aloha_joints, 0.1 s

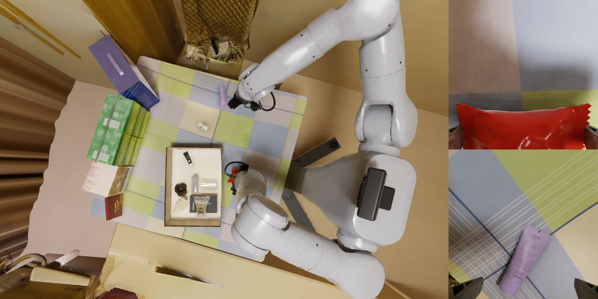R joints 40 -45 -64 -110 6 -4 45, 403 -240 195, 18 0 -98, 58 81 10, 52. L joints 161 101 -106 -107 -9 10 -12, 322 69 30, 17 -2 -99, 7 100 -1, 64. Camera 384 30 1134, 2 -6 -100, -96 -28 0
[2.815, 1.757, -1.847, -1.865, -0.150, 0.171, -0.207, 0.78, 0.698, -0.779, -1.123, -1.919, 0.100, -0.067, 0.778, 0.63]

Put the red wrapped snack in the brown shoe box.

[2.624, 1.719, -1.908, -2.022, -0.195, 0.175, -0.234, 0.29, 0.560, -0.960, -1.025, -1.768, 0.121, -0.088, 0.762, 0.65]
